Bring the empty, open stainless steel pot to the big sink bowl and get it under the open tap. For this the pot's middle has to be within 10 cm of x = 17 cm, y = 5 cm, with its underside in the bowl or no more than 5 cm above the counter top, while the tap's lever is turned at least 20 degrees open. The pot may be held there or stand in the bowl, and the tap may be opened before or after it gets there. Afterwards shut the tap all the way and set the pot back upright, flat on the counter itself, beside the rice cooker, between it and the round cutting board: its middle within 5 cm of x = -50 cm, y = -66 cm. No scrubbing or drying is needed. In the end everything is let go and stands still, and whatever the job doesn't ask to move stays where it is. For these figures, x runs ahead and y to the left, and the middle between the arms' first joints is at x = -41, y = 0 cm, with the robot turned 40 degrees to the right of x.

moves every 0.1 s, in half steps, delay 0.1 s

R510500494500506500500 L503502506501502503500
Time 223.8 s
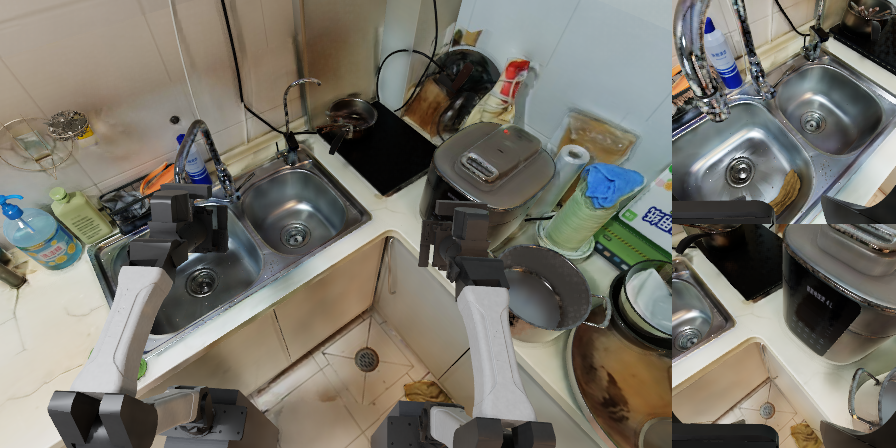C556 R563690356505569573600499495073 L431687364504565576600500496074

R518500489500510500500 L505506515501502505500
R542502476503524499500 L509512533500504512500
R564506466503536499500 L515524546499508518500
R590516449500554500493 L517538566498512527493
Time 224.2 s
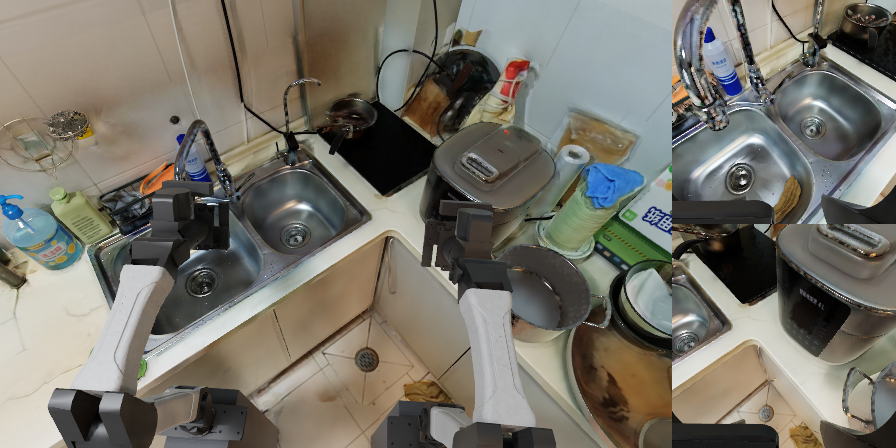C556 R566688355508566574600498490073 L432686368503562578600501494074

R605532439496564502493 L517546575499512534493
R621542432495572504493 L515548585500514539500
R628544427498578503500 L514550591501514542500
R629544425498580503493 L507550595500516544492
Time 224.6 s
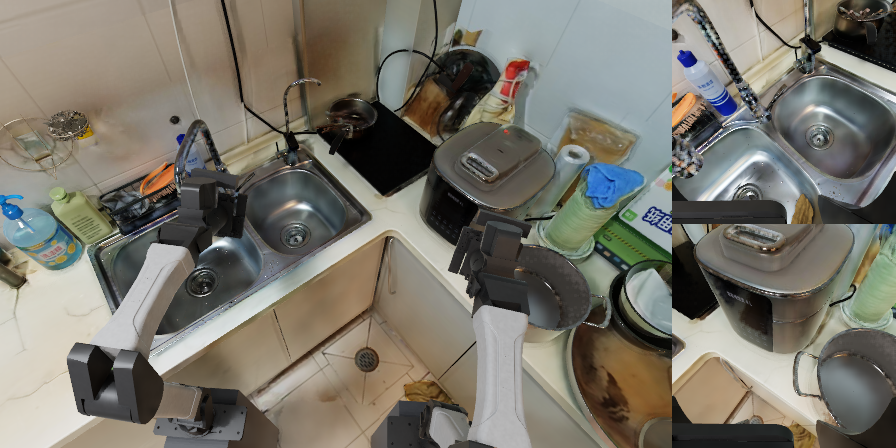C556 R583687347531564570592499460063 L436691381501560580598515488067

R629544425498580503500 L503552594499516546492
R628548427500580504494 L499552597500516548500
R627554429500580504495 L499550597500518548500
R623564433499578506494 L497550593498518547492
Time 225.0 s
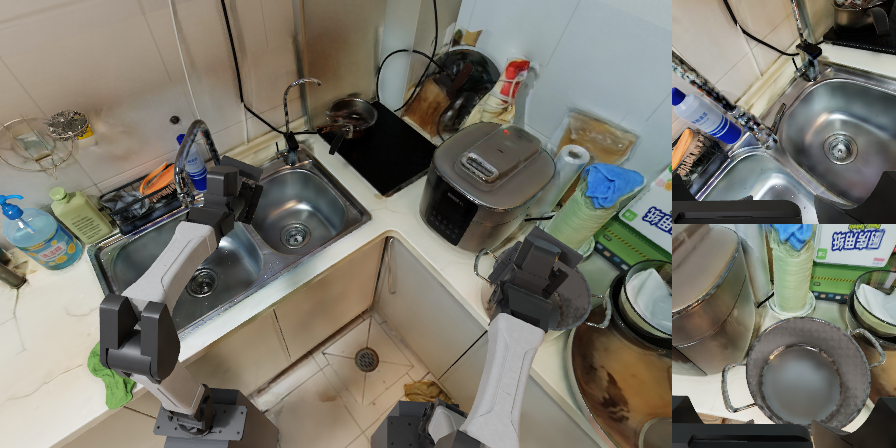C556 R605689337558561555568501427054 L438697398496556583592534481060

R617574439495574509500 L494550589499516546492
R602576444494566510500 L491546578499516541500
R588572449496560511500 L493544568497514537500
R568562459498548508500 L493540552495512532500
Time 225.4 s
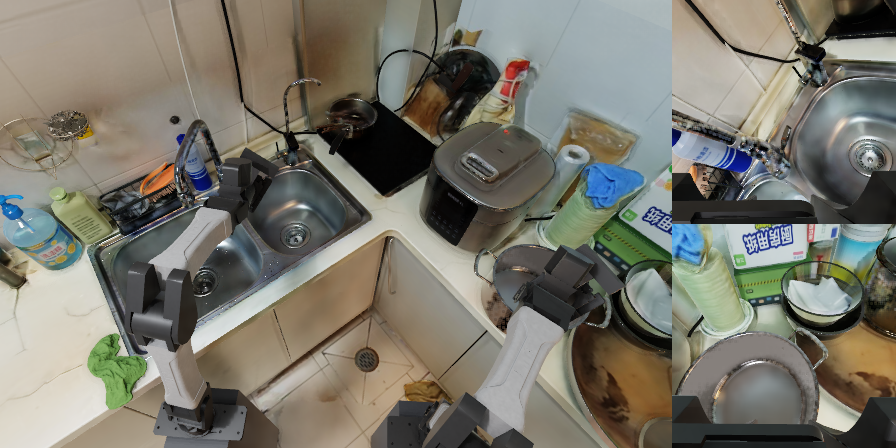C556 R624694329573560532538503407050 L437702413492552585582551476052

R556552468499542506500 L493536544497510526500
R538540478498530503500 L495532529495508520500
R527536481497522505500 L495532520495506516500
R517526487498516503500 L495530513496502511500
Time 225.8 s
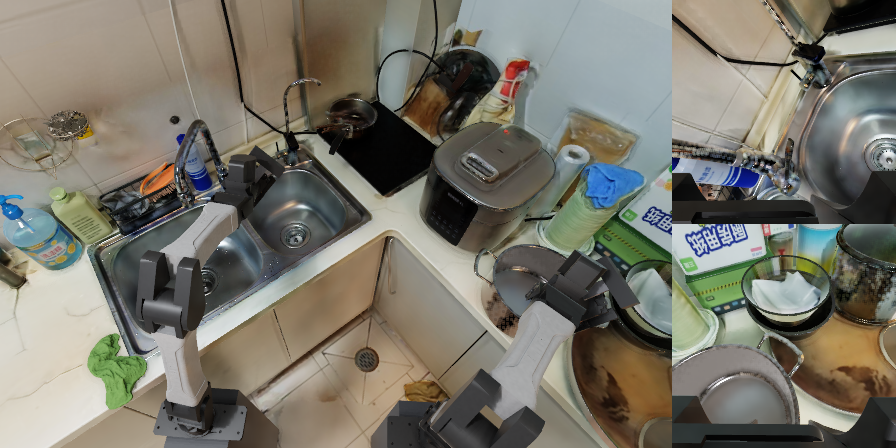C556 R631699325577561519521504402050 L437703419491550586576560473052

R512522488498512503500 L495530509495500509500
R508520493498508503500 L495530504493500508500
R506520494498508503500 L495530504492500507500
R506522494497506505500 L497530505493500505500
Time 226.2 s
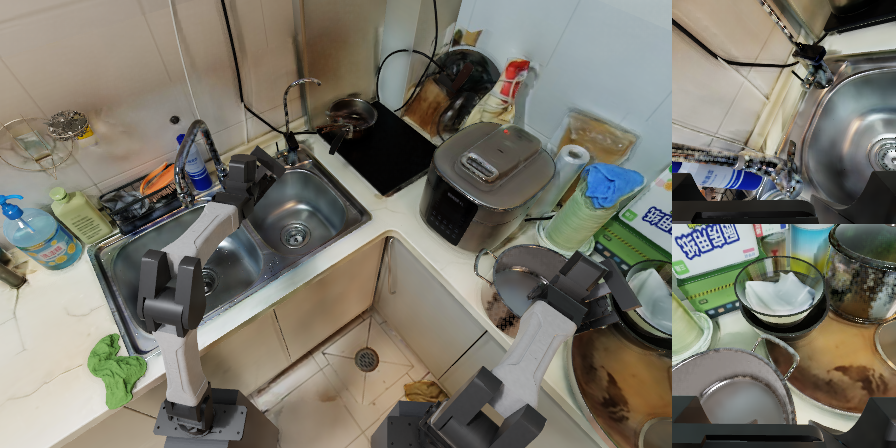C556 R632699324578561517518504402050 L437703420491549587574561473052

R507522492497506505500 L498532503493500505500
R506518494498506503500 L497532498493500505500
R502512497 L497522498494500503500
R499506497 L498512496
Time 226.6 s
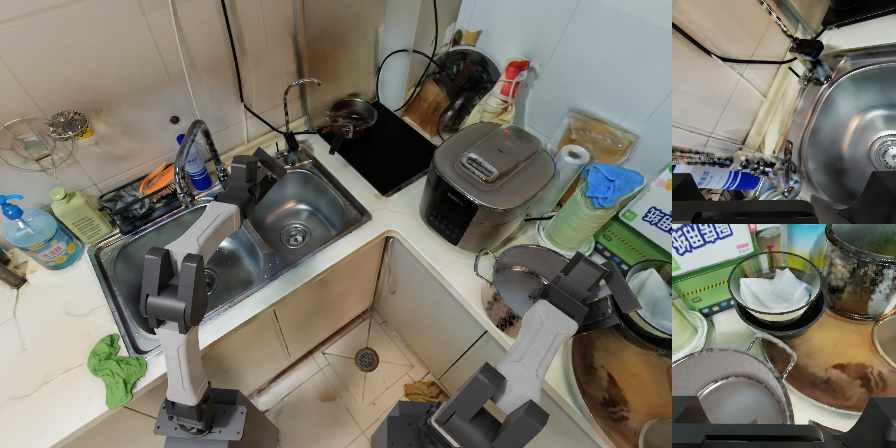C556 R633701324577562514515504401050 L437706421490551586573562472052

R498506499 L499506497
R498506499
R498506499
R498506499
R498504499
R498506499
R498504499
R498504499
R498504499
R498504499
R498504499
R498504499
R498504499
hold
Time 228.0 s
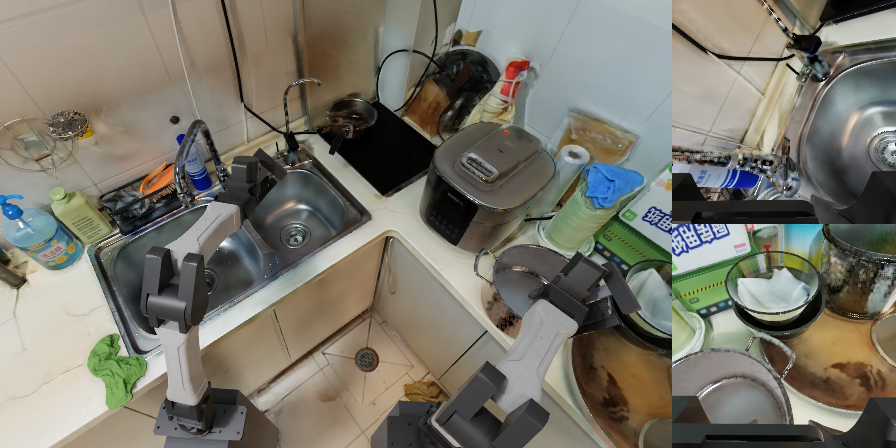C556 R633702324577562513514504401050 L436707421490552585573562471052

hold
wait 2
R509514501 L500508512
R518528501 L501516522
R528550500 L500526544
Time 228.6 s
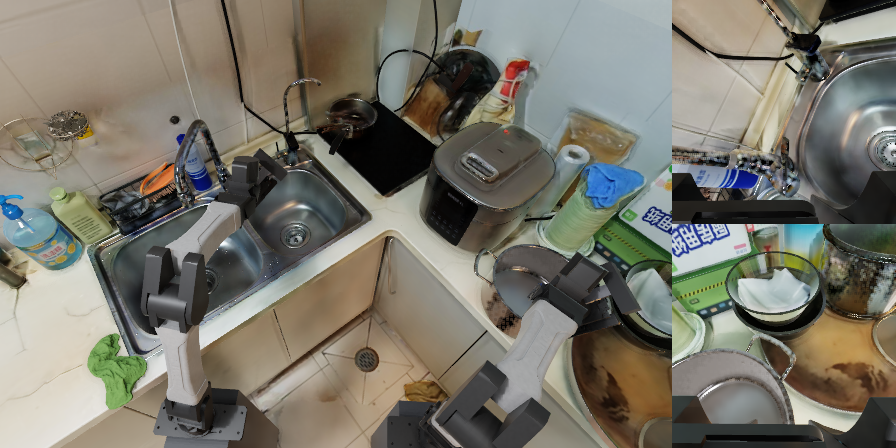C556 R634702324578561514514504401050 L436708421490553584573562470052

R531566499 L498524559
R521578500497496505500 L494520570
R509582501497494505500 L487518574505502499500
R498576499497494505500 L485514570505502499500
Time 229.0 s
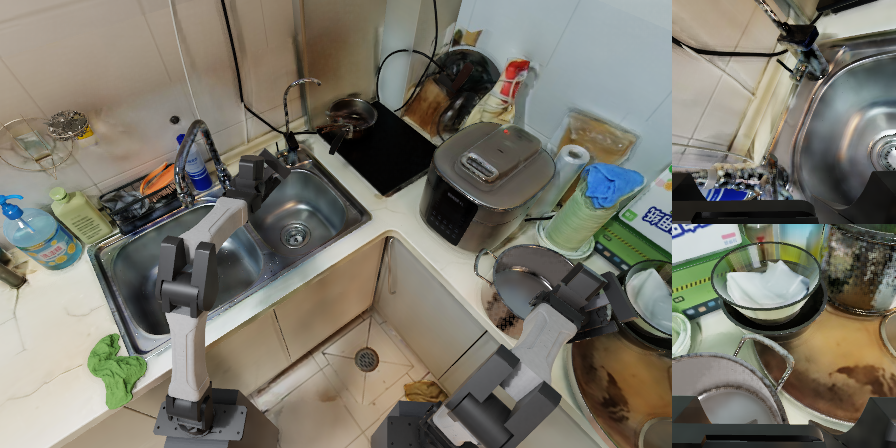C556 R640713324578561512512504401050 L437716429489554584573562470052

R496566500497494505500 L489512563
R496550500 L494508550504504500500
R497540501 L499502541504504500500
R499526502 L500496528504504500500
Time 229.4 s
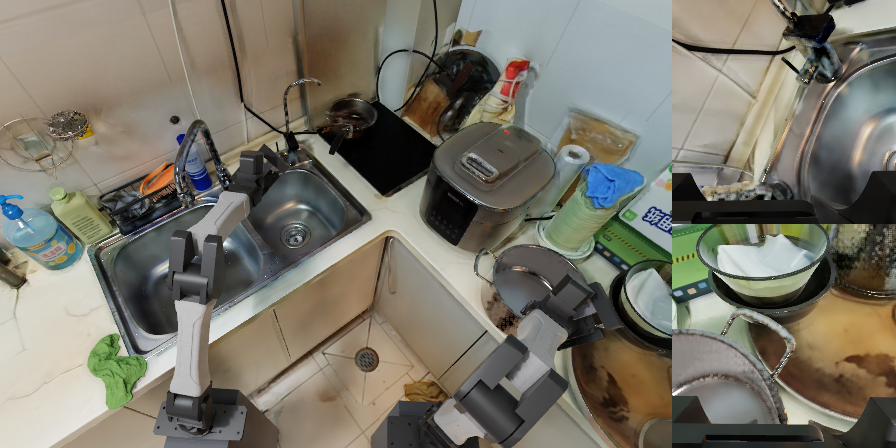C556 R639724324577562513513503401050 L435721438488553584573562471052

R499518502 L499490522504504498500
R497516501 L498488515504504498500
R496516500 L499486513504504498500
R496516500 L498486511504504498500
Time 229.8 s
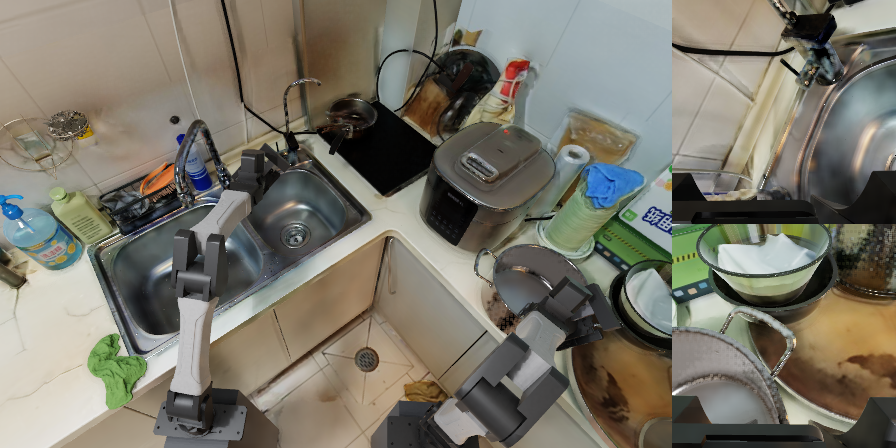C556 R640725324578561513514504401050 L435722440488553584573562471052

R496516500 L499488509
R494516499 L499488509
R494516499 L499488509
R497516498 L499488509
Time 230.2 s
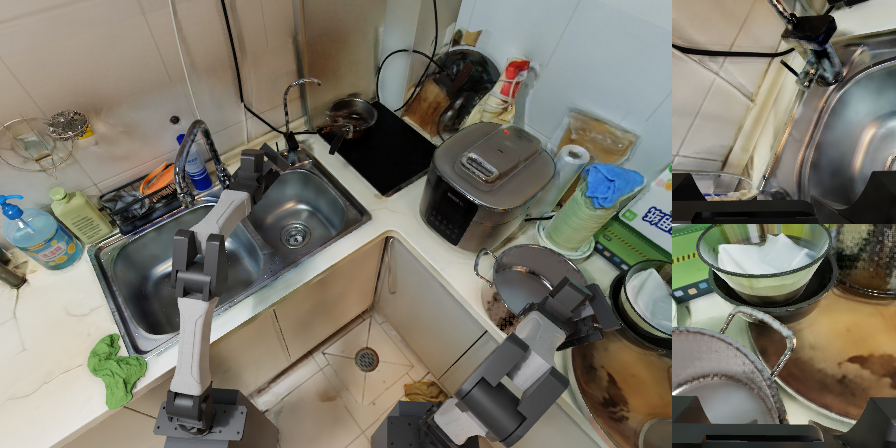C556 R640725324578561513514504401050 L435721441489553584573562471052

R497516498 L499492506
R495516497
R495516497
R495516497
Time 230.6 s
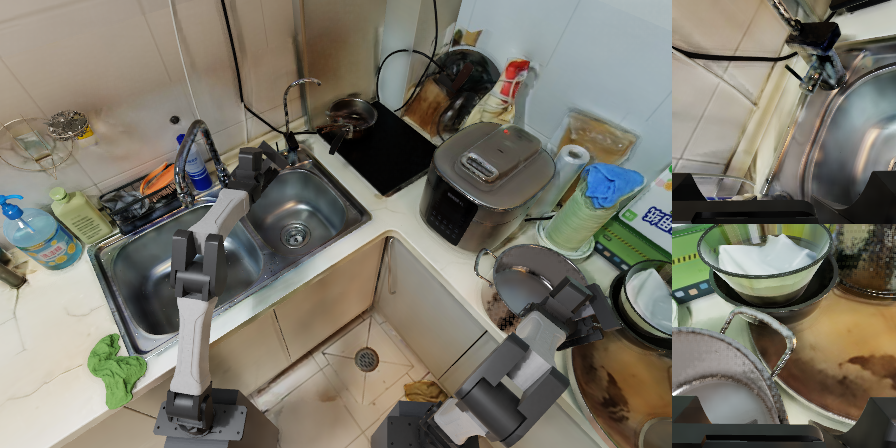C556 R640725324578561514514504401050 L434720441490552585573562471052

R495510497498500503460 L503502499502500501468
R495504497498500503460 L504500498503500502468
R495504497498500503464 L506504490508500507483
R495506497498498503486 L510514478509500512505
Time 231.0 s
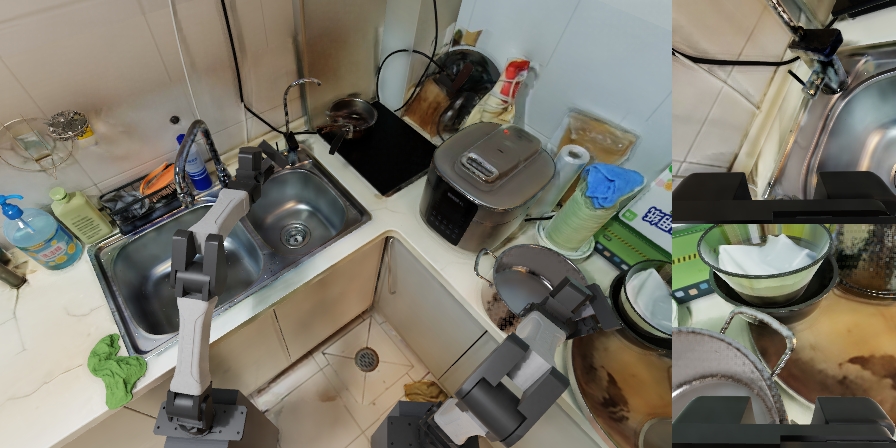C556 R640725324578561514514504401011 L435719443491549587573563472018

R495506497498498503491 L511520462511496518500
R495506497498498503491 L515512451513496521500
R495506497498500503491 L527498451517498522500
R495506497 L530492453519498523500
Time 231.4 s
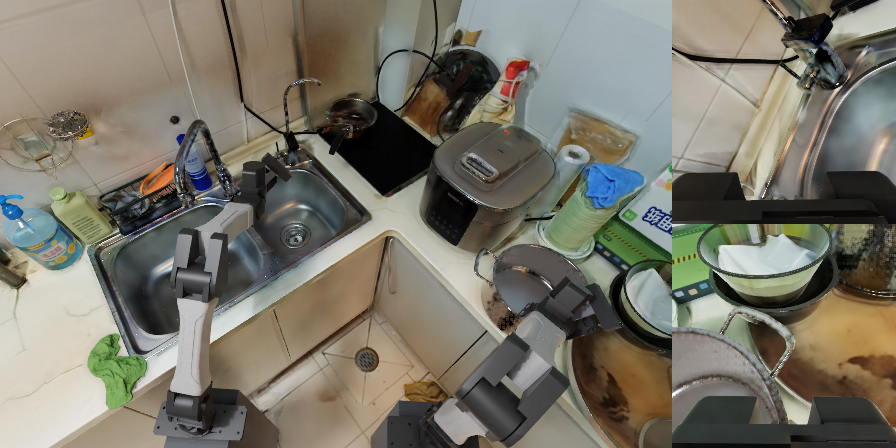C556 R640725324578561514514504401009 L435725441487540591568570479020

R495500497 L524492459515498518500
R495494497 L518490462510498515500
R495480497502498501491 L516486465504498509500
R497466498505498499491 L517488466
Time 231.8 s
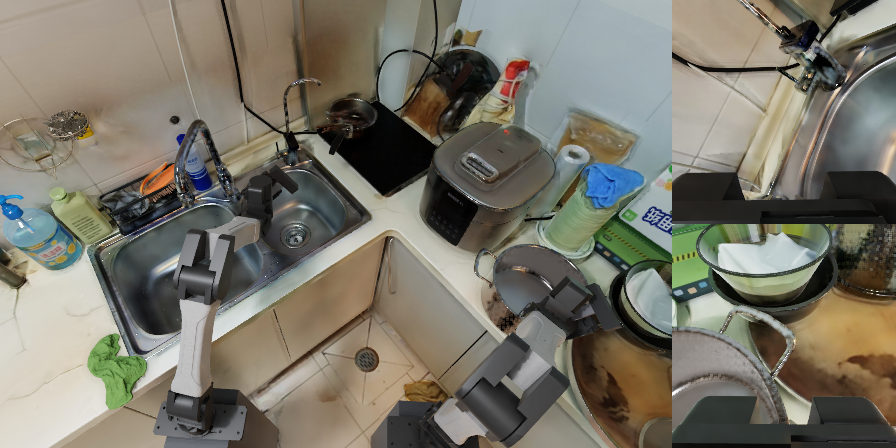C556 R640725324578562513514504401008 L437726439484529594562577487021

R497446501510498494491 L519484456
R500426504517498491491 L522478443496500500500
R505410507520496489492 L528470421
R509394512524494482492 L530460404496500495500
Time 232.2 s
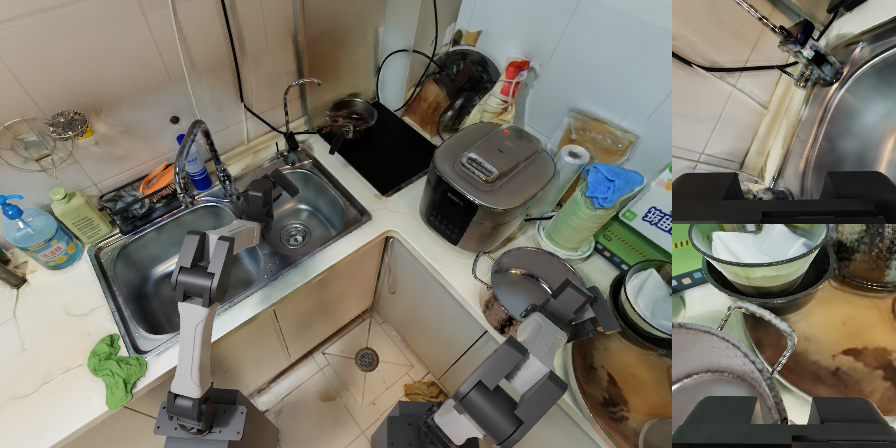C556 R637725321575565512514502401008 L437725435483529594560579486021

R512388516526492478492 L532456398497498494515
R514384520528490477492 L528454401497498494515
R515390522529492478492 L516458421500496493519
R515392525530494476492 L504458438503494495511
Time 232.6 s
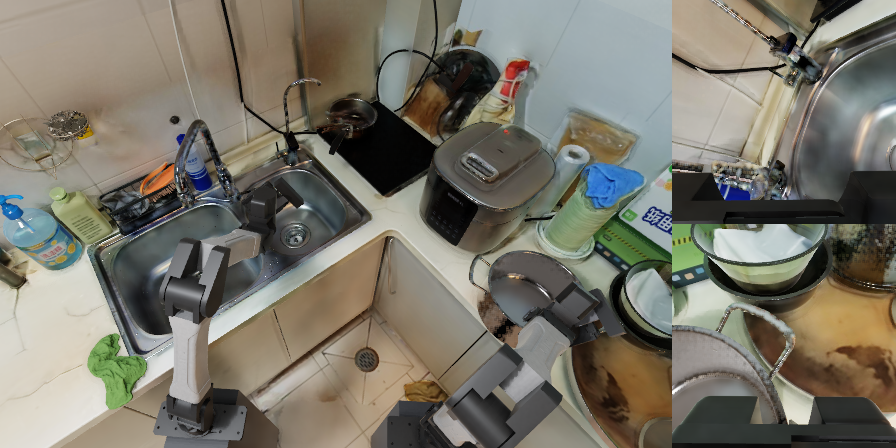C556 R636723319573567515518502402008 L442721422486533593560578481040

R516398528530496476491 L499468458503494495506
R517400531529498478491 L499478467502494497500
R519400532529500478491 L500482472501494498500
R520400530530500476491 L502484473
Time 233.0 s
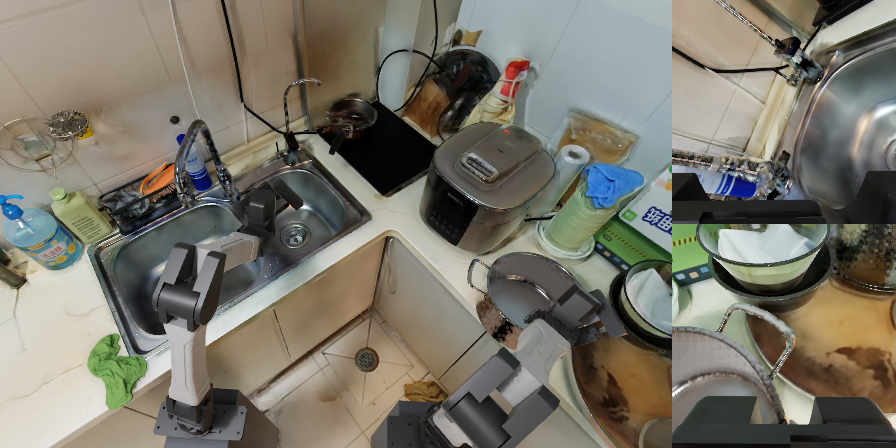C556 R636722319572567517520502402009 L442719419485533593561577482049

R520400530530500476491 L502482473
R520402530529502478491 L502480476
R518412529527502481491 L501480482
R516430523522502485491 L499484490
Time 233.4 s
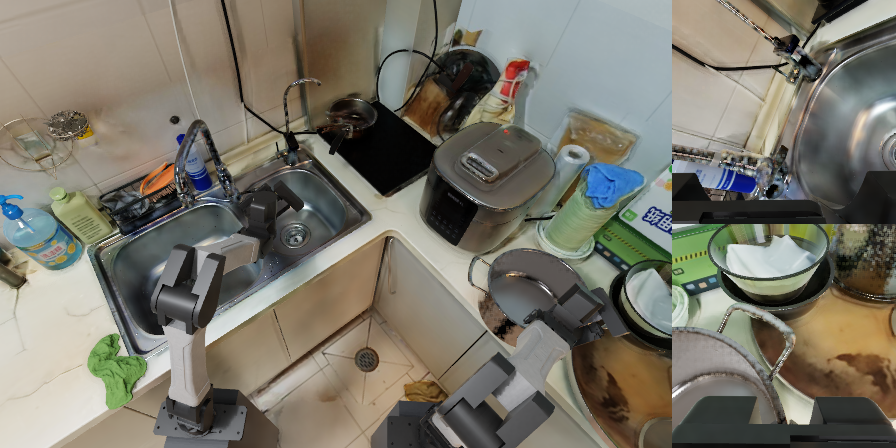C556 R636718319575563520521505402009 L442718416484533593561577483049

R516446521518502489491 L497494494
R512462516514502492491 L498504496
R508478510507502495491 L499506497
R503490502 L500504500
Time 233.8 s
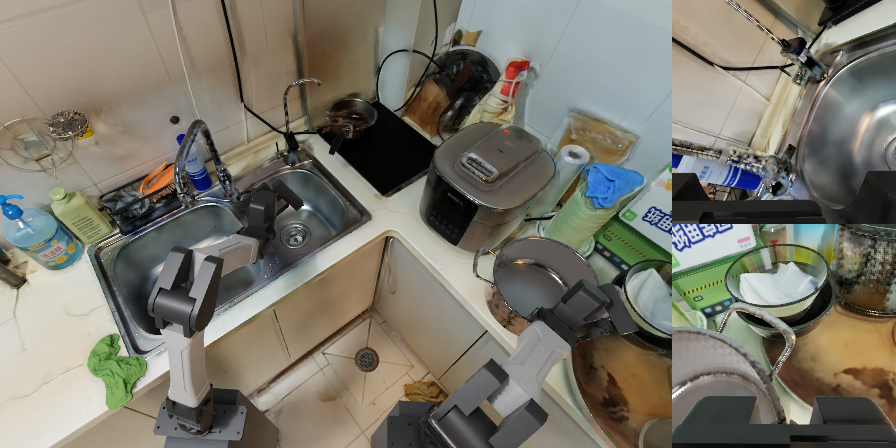C556 R638711322578557524521512403009 L442716415483532593562577485049

hold
hold
hold
R491500492499500502491 L502494489499500495500
R480500486496496502491 L500488479498500492500
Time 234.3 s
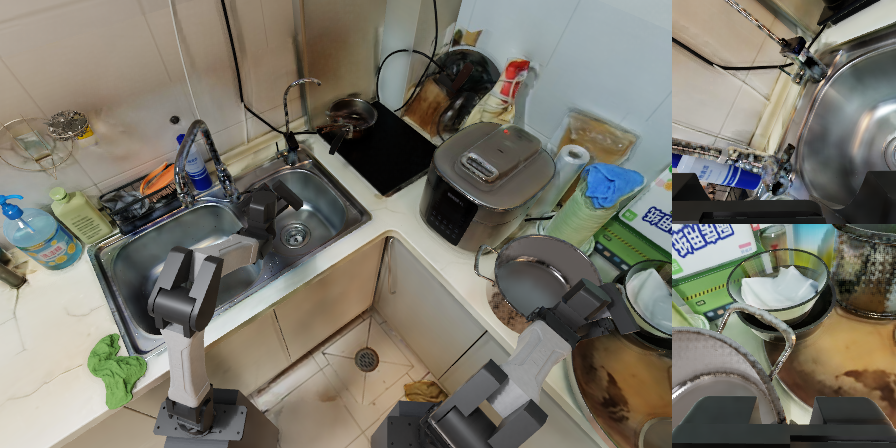C556 R638710322578557525521513403009 L442717415483533593562577484049

R454498471495490504491 L500468456496498479500
R435500460494484506491 L502448441497496470500
R399512450492474509491 L506424418497492457500
R372534446486466515491 L510412404496490447500
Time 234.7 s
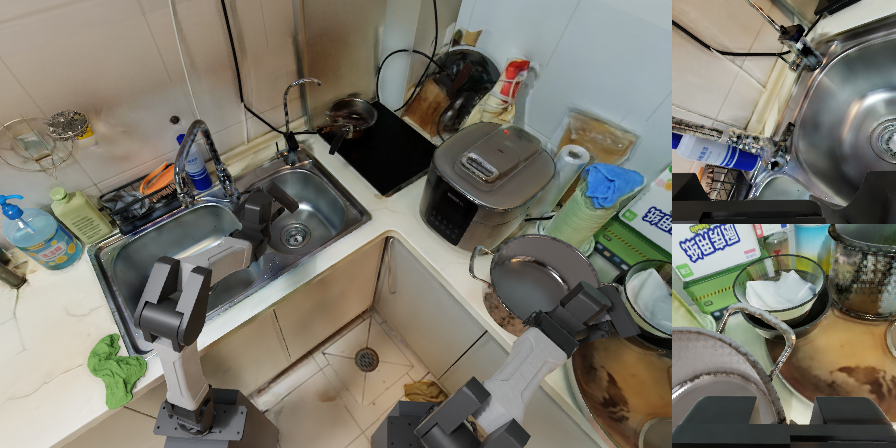C556 R632704319578556528525514404009 L440713406482541590568571481049

R345554468481452517491 L512406389494488439500
R336558492479442516491 L513406383495488432500
R333554532483434513491 L507410381494484431500
R335550557486432513491 L499416379494482431500
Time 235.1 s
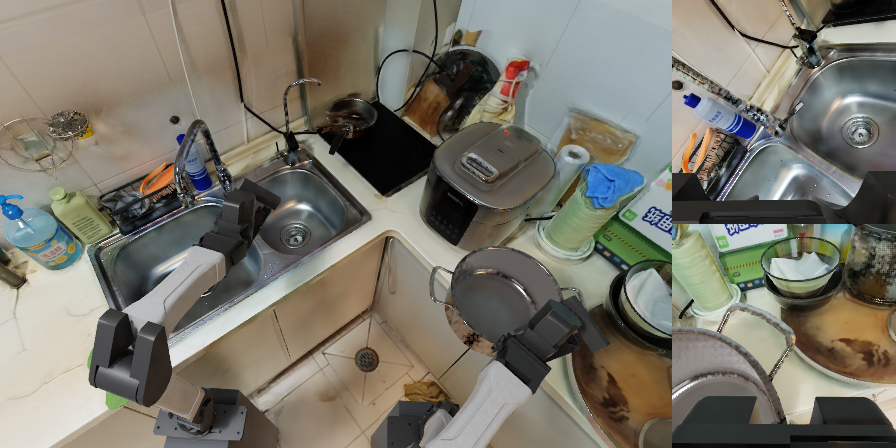C556 R609703313569559541544511411009 L439697384487551585585550482049

R343552570487436511491 L484420384493480436500
R353556569485446510491 L473408392499476439500
R363556564483456506491 L464402403503476446500
R371556562483462502491 L459404411506476450500
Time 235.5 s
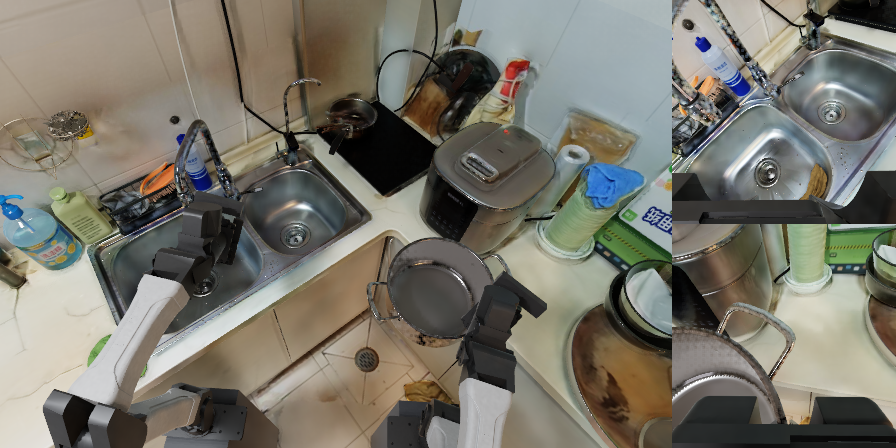C556 R581702327545559568577513437009 L433688359491563577597524491049

R375552564482466499491 L457420426504480461500
R377540567486468496491 L460434437505484468500
R375530568490470494491 L470448457504490477500
R371518570494470494491 L477456468504494481500
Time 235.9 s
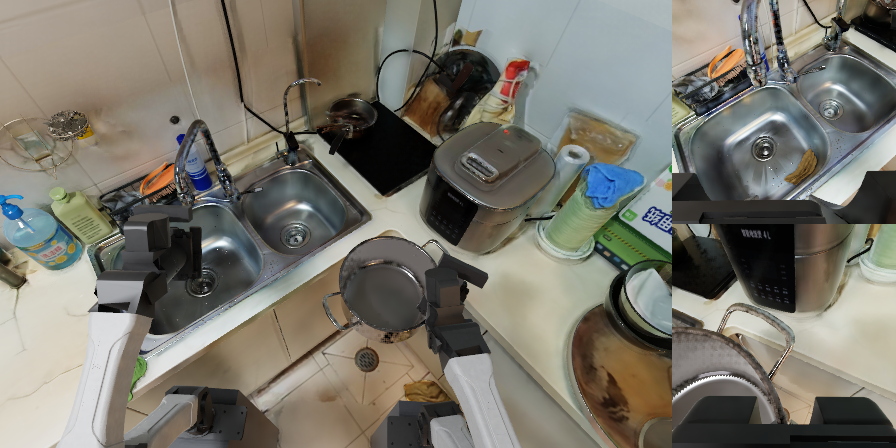C556 R557707339524563574591512460009 L423678343491566575600507506049

R366512570496470495491 L487462486505500487500
R365514569496470495491 L496468495506502490500
R361520563495472493491 L502472504506504494500
R359526559493472492491 L502474508506506497500
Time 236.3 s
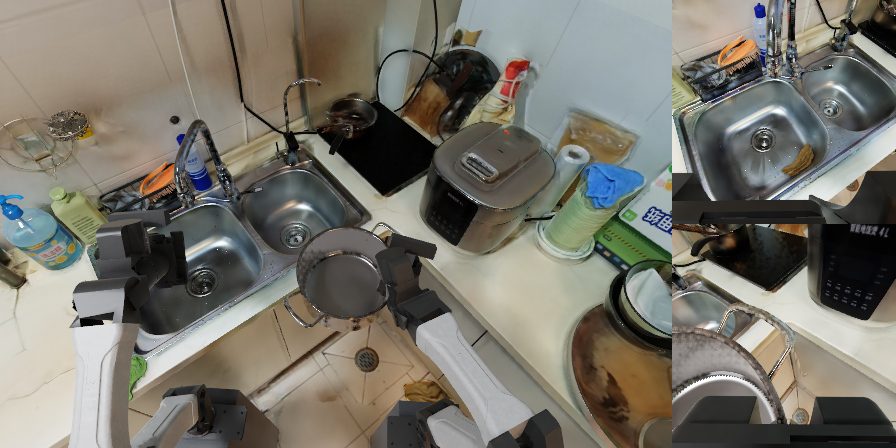C556 R533706351507562578597513481009 L420676338492567574599501511049

R358528553494474490491 L501474510507504500500
R356528552496474491491 L501476510507504500500
R352528550496476491491 L501476510507504500500
R352528550498476492491 L501476510507504500500
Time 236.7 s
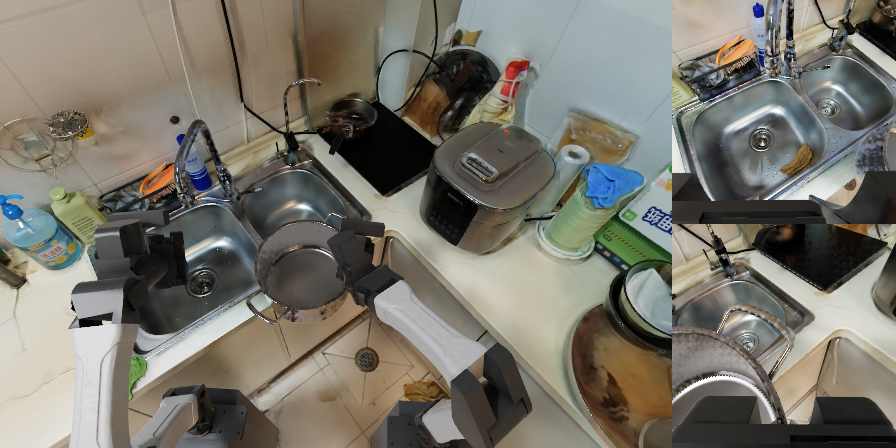C556 R508706361494563578599512497009 L420675338493567574599500510049

R351530549498476492491 L499482509
R352532548498476492491 L498490508
R356532548499478490491 L499498506
R361536544497478489491 L499500506
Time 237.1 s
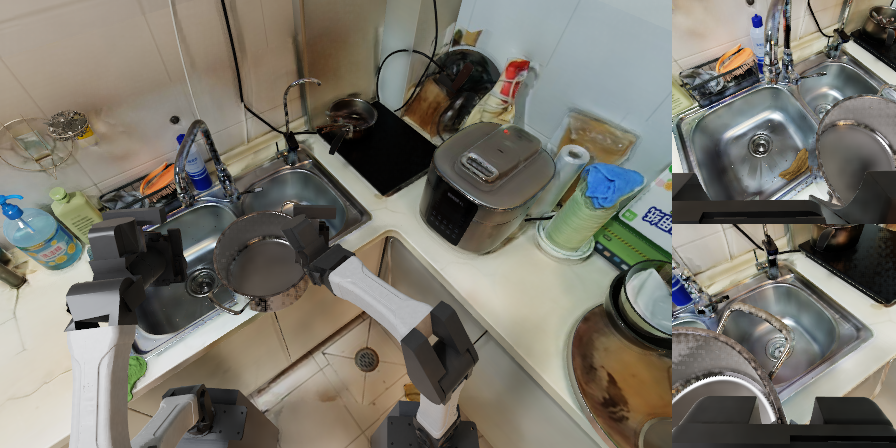C556 R482706371484562577599513510009 L420673338494565576600499509049

R372538541497480489491 L500502504
R379540541497482489491
R390540538499484490491
R397540537501486491491
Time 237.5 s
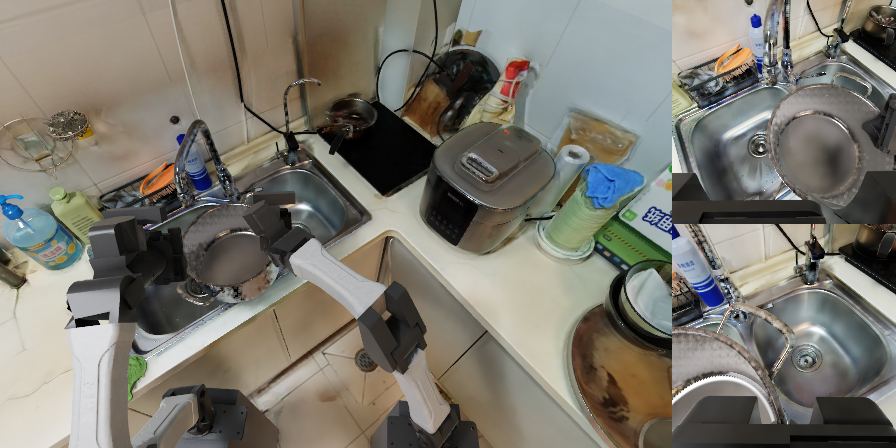C556 R460707379478562576598512518009 L420673339494565576600499508049

R407542532507488492491
R414544528512490495491
R428548520517492494491
R436550518520494493491
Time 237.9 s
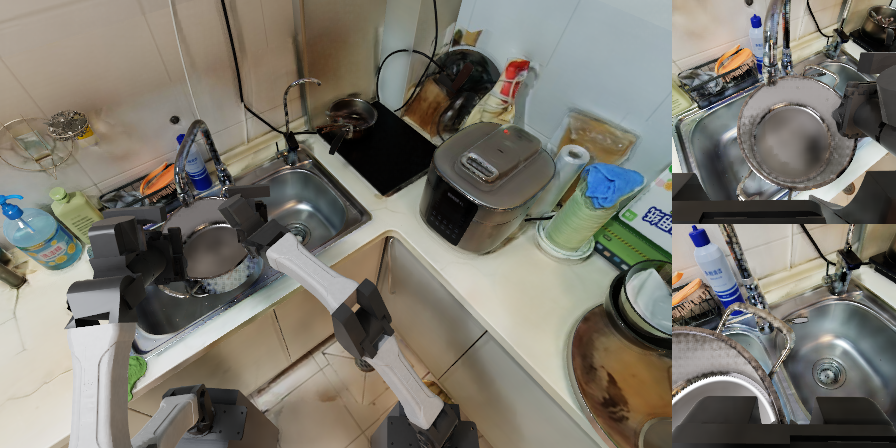C556 R445709386473557577596514524009 L420673339494565576600499508049

R452548511518498492491
R463546511518500489491
R479542508513502489491
R488536509511502490491
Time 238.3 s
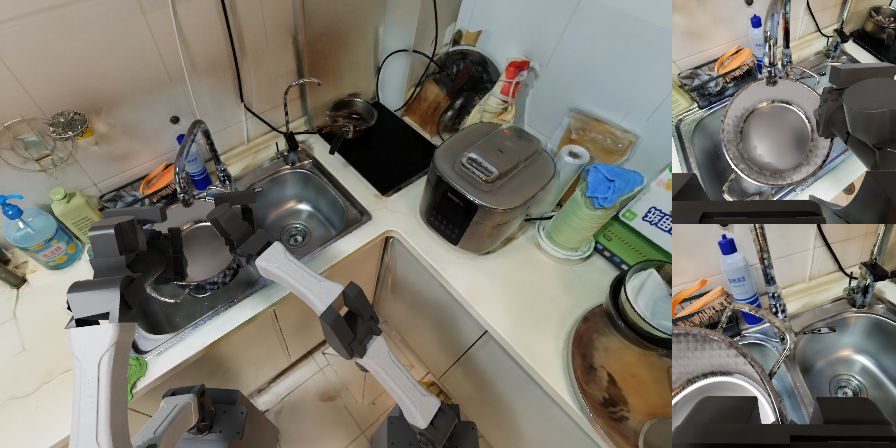C556 R436712388468549581595513529009 L420673339494565576600499508049

R497528505506504490491
R500524504505504491491
R501524503503504490491
R500526500502504492491
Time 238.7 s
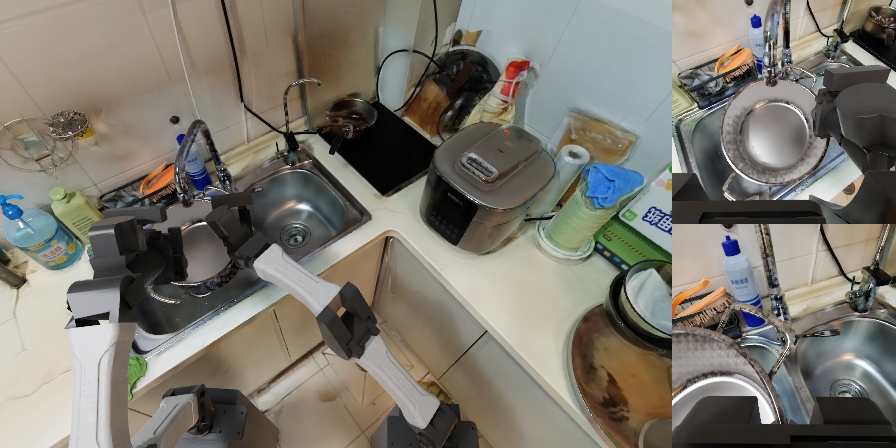C556 R435713389468547582595512530009 L420673339494565576600499508049

R500526500502504492491
R500528500502504492491
R500526500502502492491
R500522500501502494491
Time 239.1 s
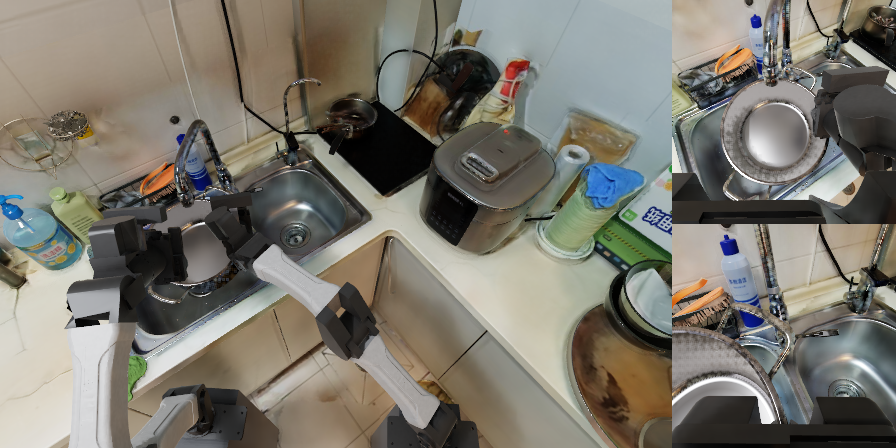C556 R435714389470547583595510529009 L420673339494565576600499508049

R501512498
hold
R500494500
R500496500
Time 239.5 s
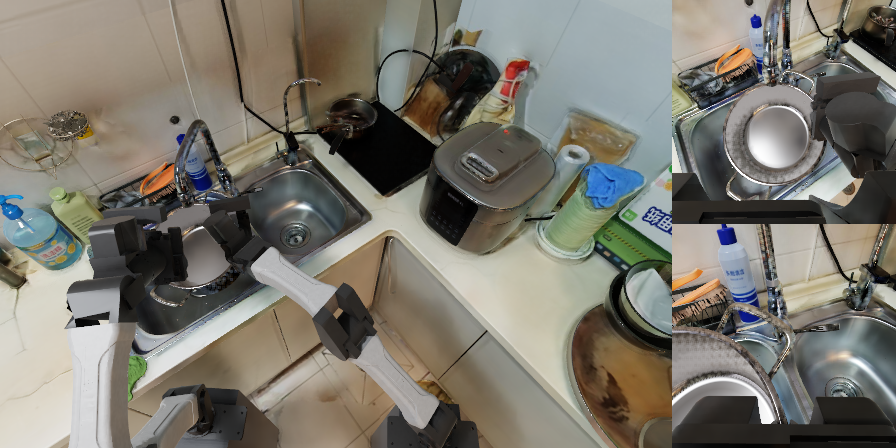C556 R435717389472547583596507528009 L420673339494565576600499508049

hold
R500496500
R509488496496500500491
R516478493494500499491
R530468488488500500491
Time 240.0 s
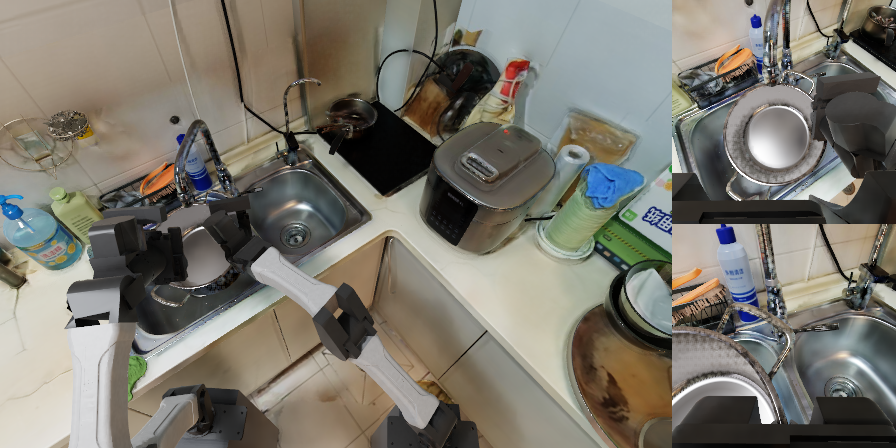C556 R435718389473549583596506528009 L420673339494565576600499508049

R539450485485502503491
R554438478483502506491
R568422475483502509491
R592418466485502510491
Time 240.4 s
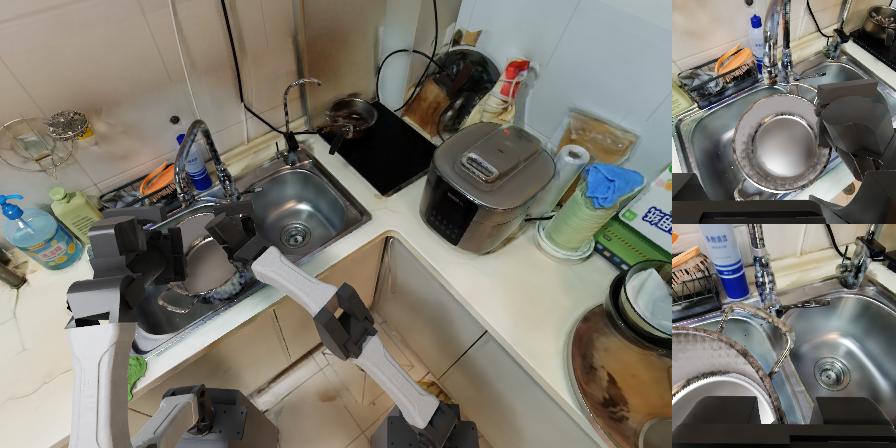C556 R441722385478558578597504525009 L420673339494565576600499508049

R606426453485500505491
R616448448490504506491
R622464446493506508491
R638474442493510505491
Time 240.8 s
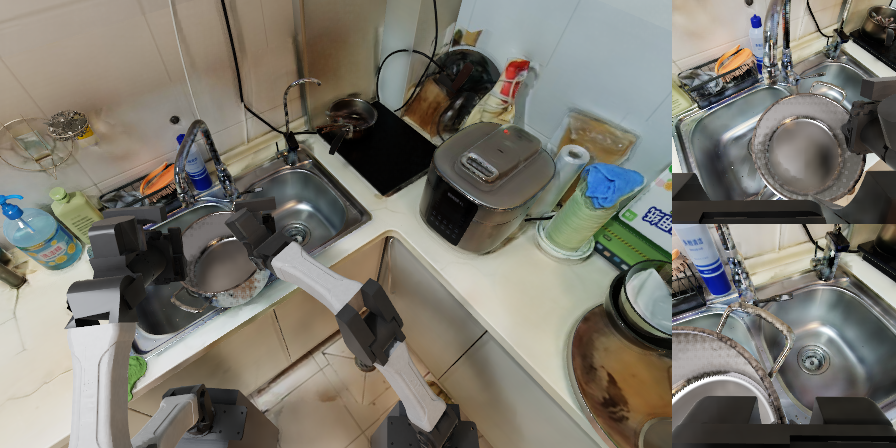C556 R456715379480562576598505521009 L420673339494565576600499508049

R650480442493514505491
R661478443494518506491
R667478445496522507491
R669478444497526505491
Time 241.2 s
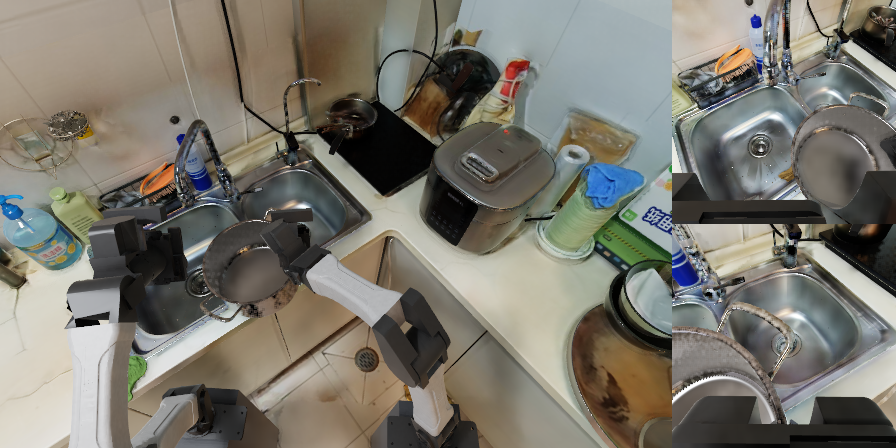C556 R479714370486564576599506513009 L420673339494565576600499508049

R669484444497528505491
R669492441497528505491
R671500440498530503491
R671506438496530502491
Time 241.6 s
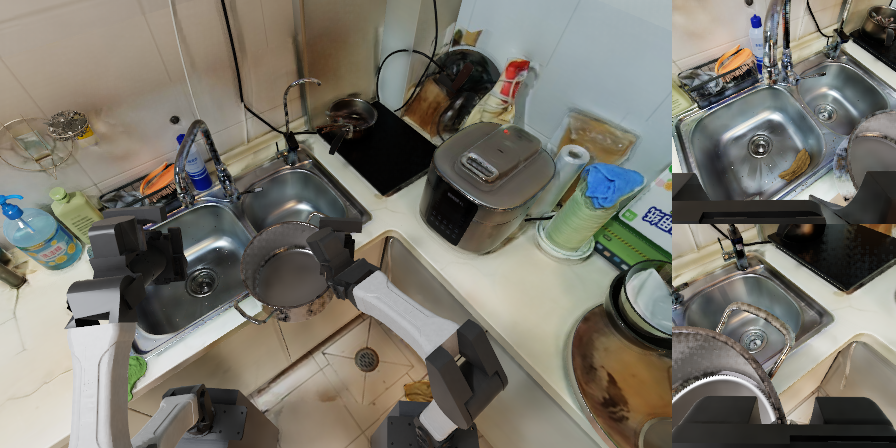C556 R505710362496563577600508499009 L420673339494565576600499508049

R668512434495530501491
R667518428493532500491
R662522425491530499491
R658528421491530499491
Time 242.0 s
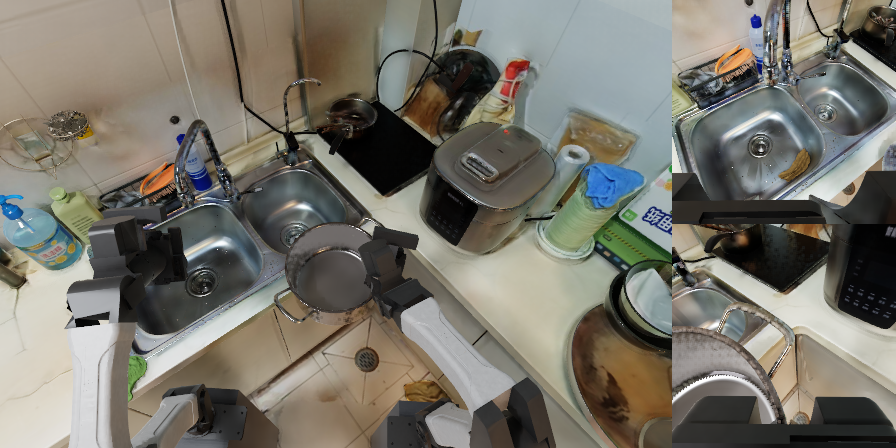C556 R533707354510562578597510479009 L420673339494565576600499508049

R651530419490526501491
R644534415488526500491 L507504508499502502500
R638536414486524501491 L515508518501504503500
R632540413486522501491 L532518540503508506500
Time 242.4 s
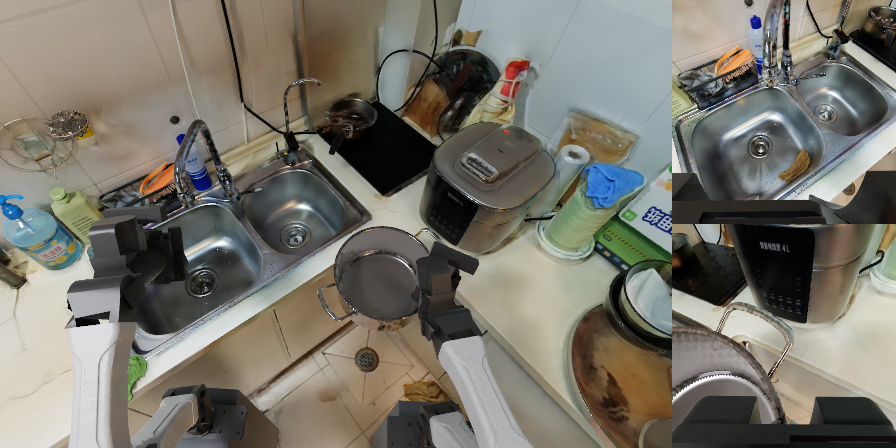C556 R561705343528560575590511457009 L421673340495564576600499508049

R628542412486520504491 L545530554503512511500
R621546411485518505491 L556556574500514516500
R613548413484516507491 L560572588499514522500
R609550420485512510491 L556586602498514531500
